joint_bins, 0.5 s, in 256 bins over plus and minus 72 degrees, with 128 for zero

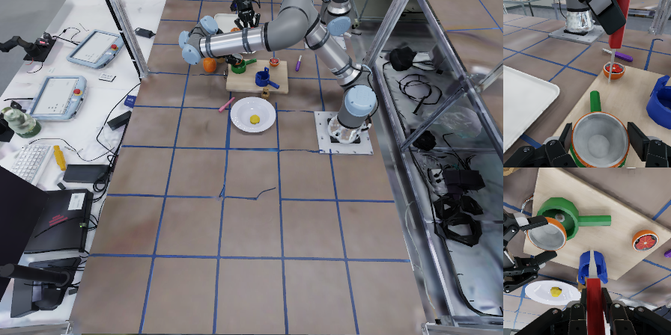R joints 93 -81 105 -99 -56 -298, 452 -63 198, -27 54 -80, -89 -45 -1, 18. L joints -104 -141 -59 -117 57 -206, 524 -35 95, -74 -38 -55, -46 89 0, 66. Camera 462 1122 1000, -2 -48 -88, -100 -1 3

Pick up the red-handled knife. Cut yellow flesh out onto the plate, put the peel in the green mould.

128 128 128 128 128 128 0 128 126 127 131 128 128 98
